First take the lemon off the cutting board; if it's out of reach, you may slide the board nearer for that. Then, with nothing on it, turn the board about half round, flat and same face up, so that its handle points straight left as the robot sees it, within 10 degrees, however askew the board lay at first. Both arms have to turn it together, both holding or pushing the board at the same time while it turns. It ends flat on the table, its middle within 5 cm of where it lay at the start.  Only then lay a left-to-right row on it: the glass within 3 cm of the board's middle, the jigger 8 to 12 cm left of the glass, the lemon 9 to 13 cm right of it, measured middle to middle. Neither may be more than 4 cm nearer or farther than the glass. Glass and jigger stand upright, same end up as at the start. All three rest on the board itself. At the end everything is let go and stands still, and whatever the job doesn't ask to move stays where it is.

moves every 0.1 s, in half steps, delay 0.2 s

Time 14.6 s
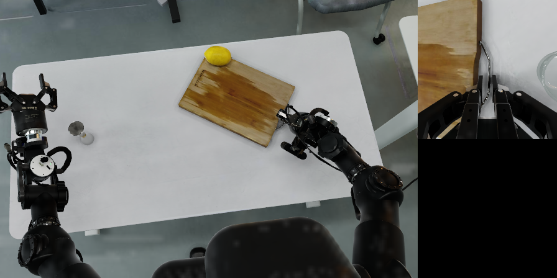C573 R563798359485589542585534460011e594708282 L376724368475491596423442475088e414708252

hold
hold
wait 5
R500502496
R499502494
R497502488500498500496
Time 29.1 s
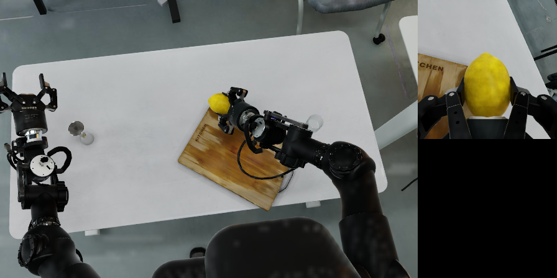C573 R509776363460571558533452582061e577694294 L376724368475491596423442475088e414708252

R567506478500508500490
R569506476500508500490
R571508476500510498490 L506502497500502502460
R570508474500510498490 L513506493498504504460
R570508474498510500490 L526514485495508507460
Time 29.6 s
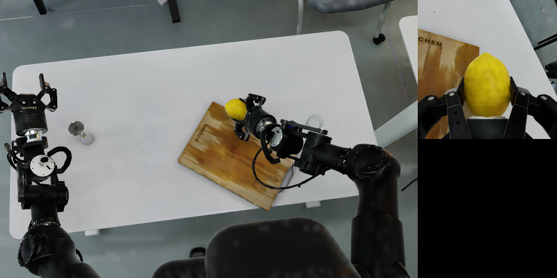C573 R525777358464571561539452579061e589693292 L376724368476491597423442475077e414708251

R570508474498508500490 L537518478493512511460
R571506476500508500490 L548526471490516515460
R571506476500510500490e552502472 L554528466490518517468
R571508474500510500490e550502470 L557530464490518517485
R570508472500510500490 L557530464490518519500
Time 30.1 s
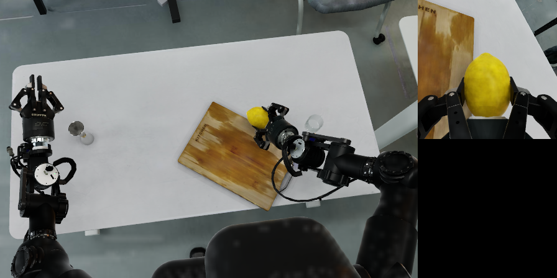C573 R542778352469571563545452576061e601691287 L387728363488495599427433488000e410709243

R570508474500508498490 L556528466490518519500
R570508474500508498490 L556528466488518517500
R571508474500510500490 L556528466488518517500
R570508474498510500490 L557528464490518517500
R571506474498510500490 L557528464490518517500
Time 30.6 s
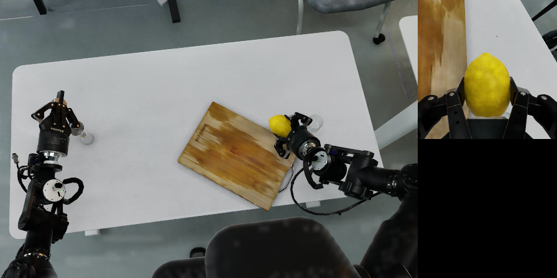C573 R558780346474571566551452572061e612690280 L403735355505503600438422506000e406707234

R570506474500508500490 L556528466490518517500
R571508474500508498490 L556528466490520517500
R570508474500510498490 L556528466490520517500
R570506474500510498490e531496461 L556528466490518519500
R570508472500508500490e529494461 L558528467490518517500
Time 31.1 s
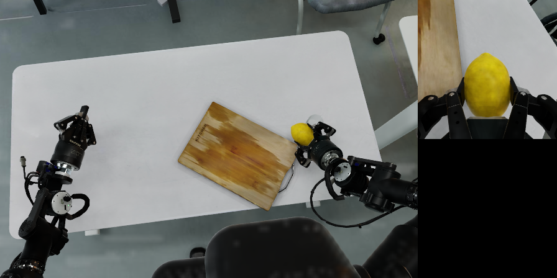C573 R576781340479571568556452567061e620687273 L418741347521514597453414522000e403704229

R572512470498510500490 L558526467490518517500
R572516472498510498490 L558526467490518517500
R565526477500508498490 L558526467490520517500
R561538477500508498490 L558528467490520517500
R540548483 L556526466490518517500
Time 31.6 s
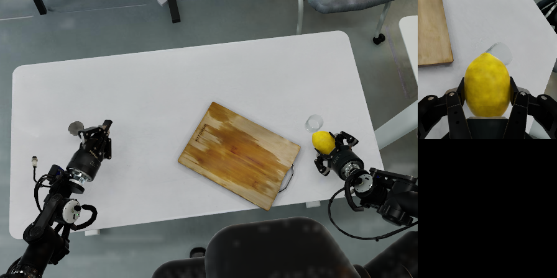C573 R592784334484571569561452563061e624687266 L433748339533526591472411536000e401701227

R521552488 L558524467490518517500
R505540495 L560524467490518517500
R500528496 L560522469490518517500
R498512498500500502527 L560522469492520517500
R498506498498500500527e503508490 L560522471492520517500
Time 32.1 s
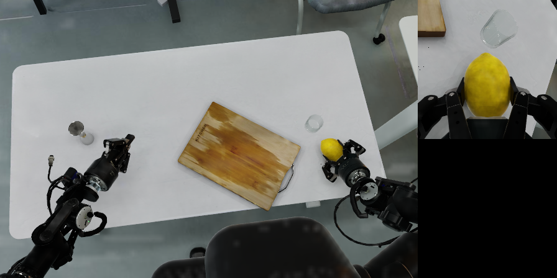C573 R598794331487571569563452561061e623692265 L448756330542541581493413548000e400700227

R500502498498500500520 L560524471490518515500
R500502498 L562520471492520515500
R501492490 L562520469492520515500
R502480486 L562520469492518515500
R502460480500494496500 L564522469490518515500
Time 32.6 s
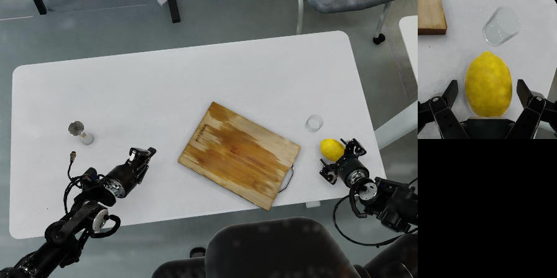C573 R597794330486571569563453562086e624691263 L463762322548554569515417554000e401700231

R499448476499490494500 L564522471490520515500
R481450492495482487500 L564520471492520515500
R465456508494474481500 L564520471492520515500
R451468526496470481460 L566520469492520515500
R449482536496470481460 L564518471492520515500
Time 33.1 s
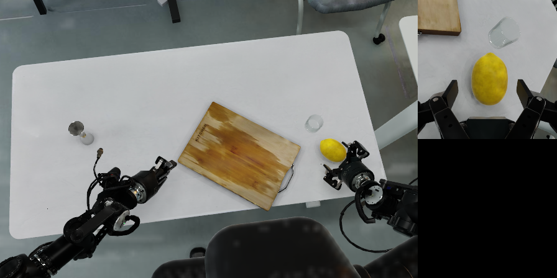C573 R594785326485575564550450571086e627684263 L478770313549568555536427558000e404703238

R445492542494470481460 L566518471492520515500
R447496544494470479460 L566518473492520515500
R447498544496470479460 L568520470492520515500e538500567
R447500544494470481470 L566520471492518515500e542494573
R447502544494470481488 L561520475492520517500
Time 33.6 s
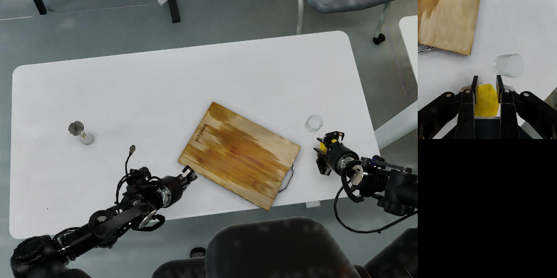C573 R582784334483582554520449584012e622682272 L493777305546579541556439556000e412707248

R448500546496472479500 L563522475492520515500
R466498530497484488500 L542512485497512508500
R471500527497484492500 L536512486497510508500e535482546
R475508523495482487500 L532520484495512511500e542476555
R469506527497482488500 L537514490497514510500
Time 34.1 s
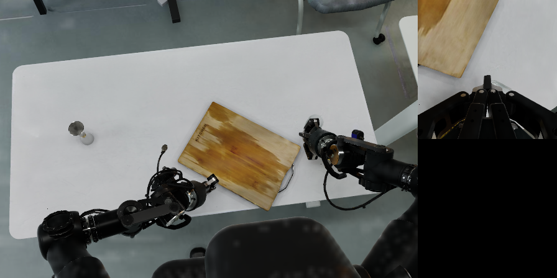C573 R573786341485587546495453588000e612683282 L505782298540587529569450552000e422707261

R478502518499490494500 L523508495497508506500
R486508513501492494500 L515512492498506504500
R493514509499490492500 L511518493497506506500e527478529
R489514507497490494500 L511518493497506506500e530472536
R491508509498492496500 L509508505502506504500
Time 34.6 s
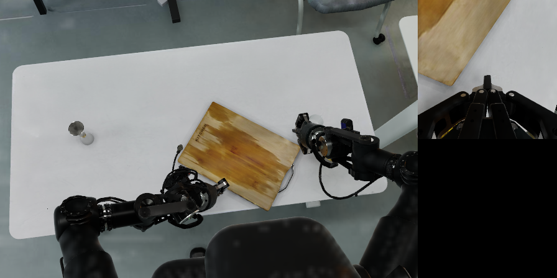C573 R568788344487590542482456588000e606684286 L510787295537590523576457548000e430705268

R493508507500494496500 L510510501500506504500
R495508507498494496500 L508512497498504504500
R493510505499492494500 L508512497498504504500e525480523
R495508507501494494500 L506510497e527472527
R496504504 L505502507
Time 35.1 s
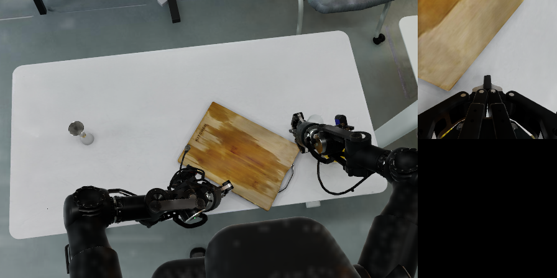C573 R567791346488591540474458587000e603685288 L512790294535592520579460546000e435702273

L502500504
hold
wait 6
R502512502 L500514498
R502524502 L498524498
R502528498 L501528494
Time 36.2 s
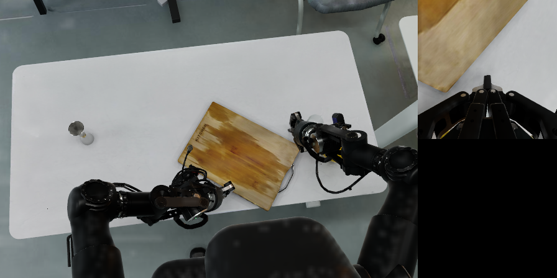C573 R566792347488591541473458586000e601687289 L513791295534592521580460545000e438699276

R500524498 L501522494e517498506
R502520500 L501518494498502502500e517492510
R502520498 L502512500
R502518498 L502512500
R502518496 L500516496
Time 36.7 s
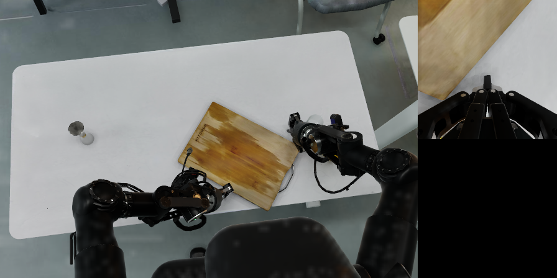C573 R566797347488591541473458586000e599690289 L512796295534592520580461545000e440700276

R502516498 L500516496
R502512498 L503508494
R500506498 L503502494
R500502496 L502500496
R500502496
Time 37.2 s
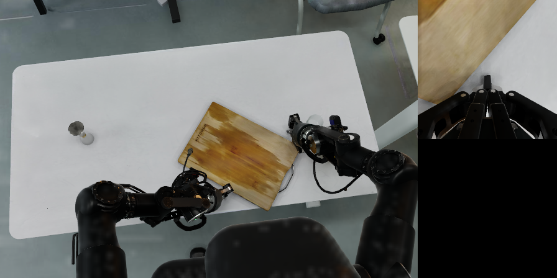C573 R567799347488591540473458587000e597692289 L512799294534592520580461545000e441701275

hold
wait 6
R497496494 L505496509
R491490487 L510490517
R494490483498498502500 L507492523
R498494486 L501496522502498498500
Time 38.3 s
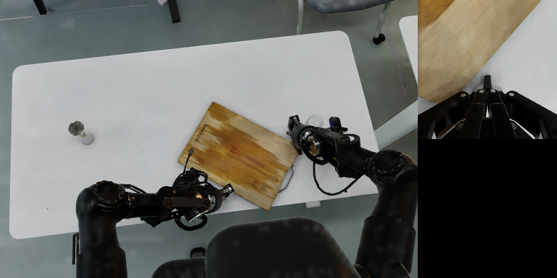C573 R566799345488591540473458587000e598692288 L513798295534592519581461545000e441701276

R509498477498496500500 L486500520500494500500
R514498469498494498500 L476500519500492500500
R519498456498490498500 L465500526500488500500
R515498443498486500500 L462498534500484500500e483484504
R514500435498486500500 L461498542502482500500e485484504
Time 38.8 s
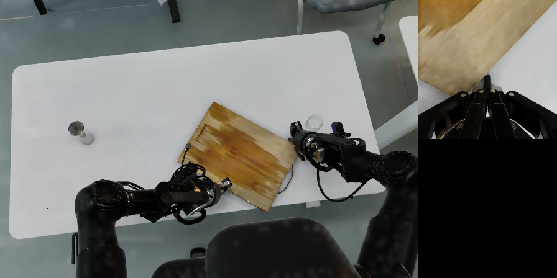C573 R568798339487591539468459586000e603689287 L510798299533592520578461548000e440700276

R510502435498486502500 L462496548504482500500
R502502432496484502500 L466496546502480500500
R494502431496484500500 L469496543502480500500
R488502432498482500500 L471498543502480500500
R484502434498480502500 L471498543502480498500
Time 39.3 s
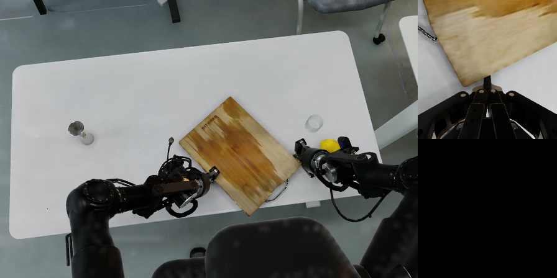C573 R570798323482592536456460581000e610685283 L501798309529592526570461560000e437699276

R480502433498480502500 L474498547502478498500
R477500435498480502500 L476498550500478500500
R471500436498482502500 L484498550502480498500
R469500440498484500500 L490496549504482496500
R460500443498482502500e500514496 L494498550505482495500
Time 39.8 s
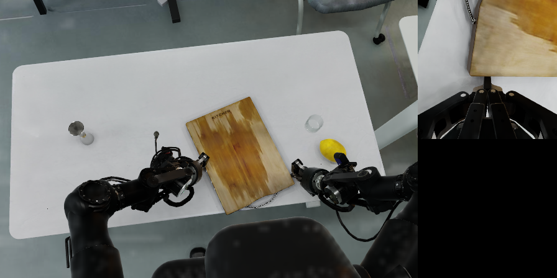C573 R567798309477592532444460573000e612685282 L495798319524592531559461571000e437699275

R454500446498482502500e496516498 L496498550507484495500
R452500448498480502500 L504498549509486495500
R447500452498476502500 L509498547509486493500
R445500457500474502500 L513498546511488491500
R442498465500472502500 L515498546513492489500
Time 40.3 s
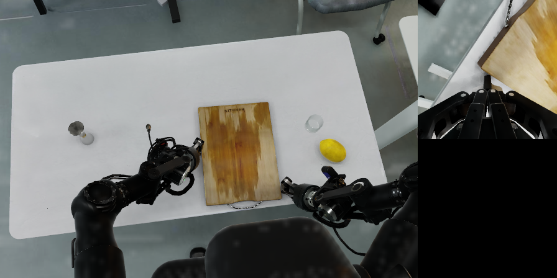C573 R558798296472592528433461563000e611687282 L492798332522589539546455576000e440702275

R439498469500472502500 L519498543515494490500
R439496475500472502500 L521500541517496490500
R446496482500476502500 L521500531515498490500
R453496488502480502500 L520500522513498491500
R468498496502488500500 L514500514509498495500
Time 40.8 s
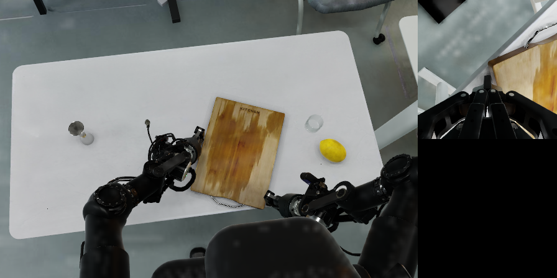C573 R544798287466592519420461545000e603689287 L495797344526580554537440571000e445706273

R480498500500492500500 L513500508504500496500
R492486503 L510496503
R498476504 L506492501
R507456511504506500500 L502478500
R514442518504512500500e540466487 L498466504
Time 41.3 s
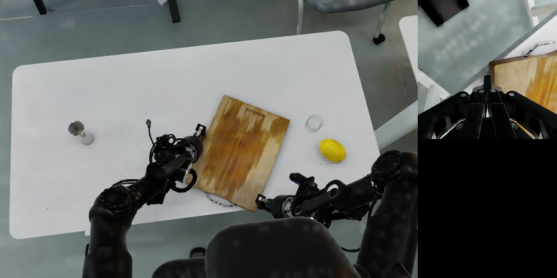C573 R540796285464592516417460539000e601688288 L496797346527577558535437569000e445707273

R518452538506516503500e543470481 L494458501498504500500
R521468559507520505500 L489454495498508502500
R520486569505522505500 L484460484498510504500
R517494577506522503500 L483472472495512505500
R517498577508520503500 L486484464495512505500
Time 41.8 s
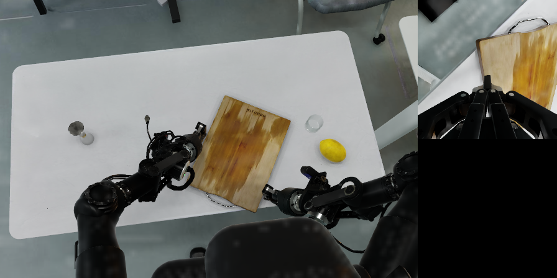C573 R544787294464590525425457549000e608683286 L496788343529579554539438569000e439702274

R516500572507520505500 L488490462497510506500
R518502571505522505500 L491498459495510505500
R518502571506522503500 L493498457496510504500
R518502573506522503500 L493498459496510504500
R514502570505520505500 L491500457495512505500
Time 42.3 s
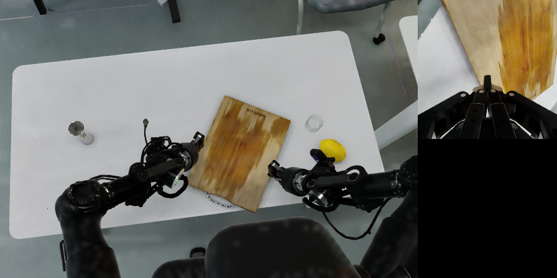C573 R548787313468587536436452560000e609683284 L494787332531582547548443567000e432697274

R514500570505520505500 L491498459495512505500
R514500570506520503500 L493498459496510504500
R514500570506520503500 L493498461496510504500
R514502568505522505500 L491500457495512505500
R514502568505522505500 L493498459495512505500
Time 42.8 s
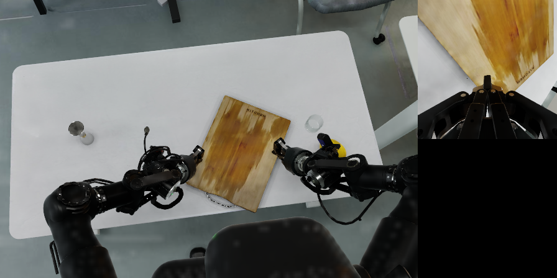C573 R552787329472585545449447568000e608685285 L493787322532585541556448564000e427694273

R514502568505520505500 L493498459495510505500
R514500570505520505500 L493498459498510504500
R514502570506520503500 L493500457496512504500
R514502568506520503500 L493500457495512505500
R512502566504520504500 L495498459495510505500
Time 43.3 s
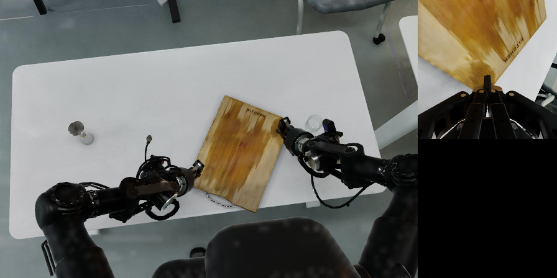C573 R556788348479581555466442573000e604690286 L492787308533589532566454560000e424692273

R507502539502512502500 L497498475498506502500
R504500535502510502500e486518500 L494500481498506502500
R507502539502512502500e484522500 L495502477498506502500
R509502539504514502500 L497502475498506502500
R503504523502508502500 L498500486
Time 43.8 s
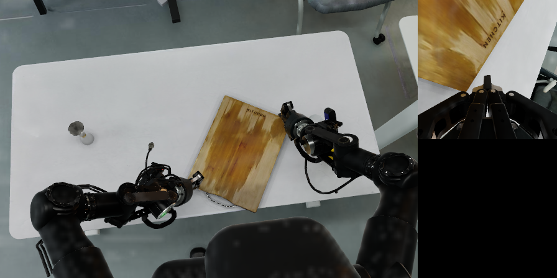C573 R559788361485579559477439575000e599694287 L491788300532591527571458556000e423690272

R502506518502506502500 L497504492500504502500
R502508518502508502500 L495508491
R500510516502508502500 L497508492498504502500
R500508514 L499508492
R500508514500504502500 L499506494498502502500
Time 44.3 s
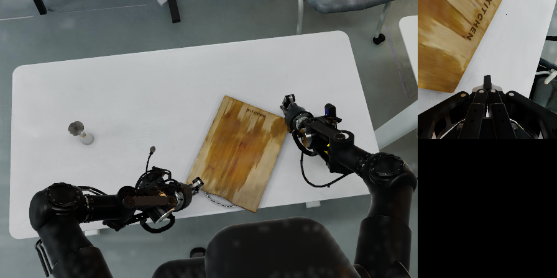C573 R560789366488578562483437576000e595697288 L491789297532591525573459554000e423690272

R502508514500506502500 L499506494
R501508512500506502500 L499506494500504502500
R501506508 L498506496
R498502502
hold
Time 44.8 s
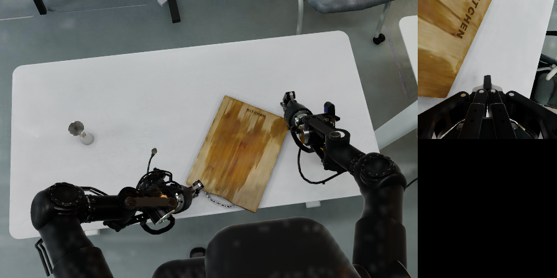C573 R561791369489577563486436576000e592700288 L491790295532592524575461553000e423690272

hold
hold
hold
R496518498 L494516499
R495534493498500500500 L488532499498498500500
R495540491 L490538497
